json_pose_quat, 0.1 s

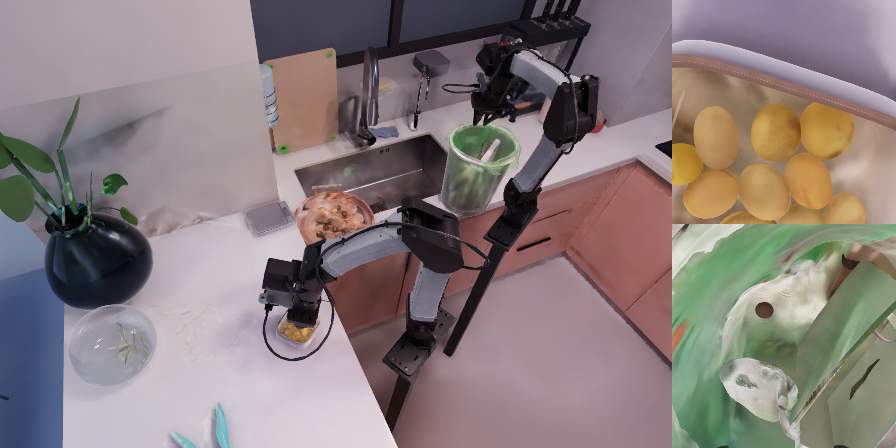R 236 -387 196, 17 -10 -98, -74 -67 -6, 29. L 242 421 50, 16 11 -98, 54 -84 -1, 28. Camera -139 727 969, 43 -49 -76, -75 -66 0
{"right": {"position": [0.236, -0.387, 0.196], "rotation": [0.012, 0.909, -0.405, 0.097], "gripper": 0.029}, "left": {"position": [0.242, 0.421, 0.050], "rotation": [0.031, -0.955, -0.280, -0.092], "gripper": 0.028}}

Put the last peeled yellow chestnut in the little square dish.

{"right": {"rotation": [0.013, 0.909, -0.406, 0.097]}, "left": {"position": [0.262, 0.393, 0.084], "rotation": [0.039, -0.968, -0.229, -0.101]}}
